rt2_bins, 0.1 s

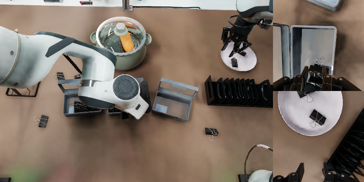R 567 -458 130, -21 8 -98, -85 -50 14, 43. L 338 22 50, 27 4 -96, -95 -12 -27, 32. Camera -8 2 863, 45 -4 -89, -2 -100 4

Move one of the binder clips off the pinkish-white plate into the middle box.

0 133 120 127 124 131 114 133 128 128 137 128 128 128 159
